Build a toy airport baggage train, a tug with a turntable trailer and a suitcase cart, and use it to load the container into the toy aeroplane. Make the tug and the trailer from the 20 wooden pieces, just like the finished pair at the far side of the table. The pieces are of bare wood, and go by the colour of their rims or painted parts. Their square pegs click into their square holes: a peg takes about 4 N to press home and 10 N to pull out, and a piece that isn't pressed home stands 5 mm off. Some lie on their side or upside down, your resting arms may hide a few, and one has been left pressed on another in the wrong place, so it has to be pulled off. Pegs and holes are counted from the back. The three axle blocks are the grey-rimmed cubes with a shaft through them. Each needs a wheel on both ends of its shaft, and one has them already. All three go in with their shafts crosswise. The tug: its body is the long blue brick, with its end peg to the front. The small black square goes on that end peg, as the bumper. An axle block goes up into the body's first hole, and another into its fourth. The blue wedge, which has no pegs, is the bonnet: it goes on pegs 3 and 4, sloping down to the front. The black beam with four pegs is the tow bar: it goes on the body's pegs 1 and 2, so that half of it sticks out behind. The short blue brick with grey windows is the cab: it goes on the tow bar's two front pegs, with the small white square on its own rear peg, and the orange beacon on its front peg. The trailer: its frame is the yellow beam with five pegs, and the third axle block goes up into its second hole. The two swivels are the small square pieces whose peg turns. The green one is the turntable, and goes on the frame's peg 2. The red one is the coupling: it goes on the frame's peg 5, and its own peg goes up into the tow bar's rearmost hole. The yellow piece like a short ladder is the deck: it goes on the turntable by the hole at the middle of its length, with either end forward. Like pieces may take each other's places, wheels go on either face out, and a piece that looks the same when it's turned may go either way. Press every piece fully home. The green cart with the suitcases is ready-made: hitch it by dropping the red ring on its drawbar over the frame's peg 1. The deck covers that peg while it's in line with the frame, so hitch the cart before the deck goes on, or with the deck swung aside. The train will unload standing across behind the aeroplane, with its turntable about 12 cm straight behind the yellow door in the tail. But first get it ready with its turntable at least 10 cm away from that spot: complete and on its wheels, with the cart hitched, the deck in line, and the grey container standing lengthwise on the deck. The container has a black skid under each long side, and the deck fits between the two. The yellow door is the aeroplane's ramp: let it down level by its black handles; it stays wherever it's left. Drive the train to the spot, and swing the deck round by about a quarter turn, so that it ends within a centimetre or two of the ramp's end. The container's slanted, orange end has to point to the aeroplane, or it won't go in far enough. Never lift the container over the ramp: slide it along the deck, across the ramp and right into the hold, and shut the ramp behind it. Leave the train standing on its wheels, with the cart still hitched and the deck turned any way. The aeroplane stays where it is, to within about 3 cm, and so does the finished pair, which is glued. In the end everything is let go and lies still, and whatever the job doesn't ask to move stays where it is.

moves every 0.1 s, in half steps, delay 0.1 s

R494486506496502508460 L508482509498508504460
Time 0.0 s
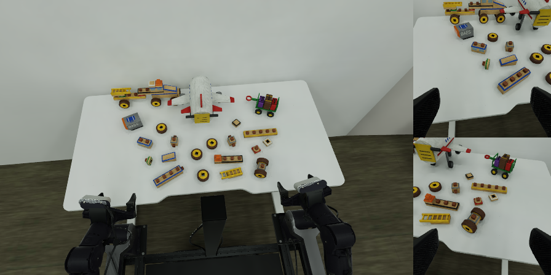C561 R570695318483554582597494524100 L428693305507553585600495495100

R490474514493504514460 L514464517496516505460
R482470524485506524464 L527452533492528510465
R478470532479510533484 L537448545491536511484
R472474538477512537495 L545452557490540514495
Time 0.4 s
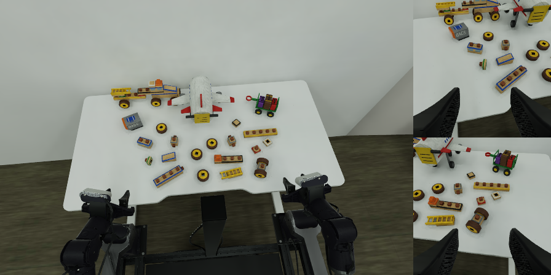C561 R569692319481559579598503521053 L430689307512557581599499486053

R470478541475514538500 L548456562490542514500
R469482544474516537500 L553462566490544514500
R470486546474518537500 L555468569491546511500
R479488533483512525500 L540478550494532506500
